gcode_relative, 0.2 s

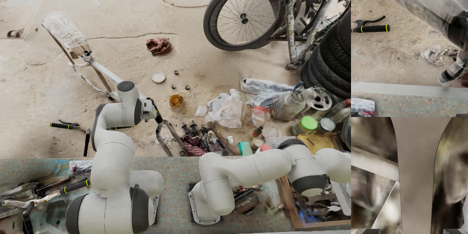R -36 -834 239, -1 36 -93, -100 -4 0, 49. L 324 181 453, -2 -2 -100, 4 -100 2, 78. Camera -175 16 1390, 48 -3 -88, -3 -100 2

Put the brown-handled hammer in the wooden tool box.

T1 G91 G1 X19.5 Y6.8 Z43.6 A0.0 B0.0 C0.0 S48.7
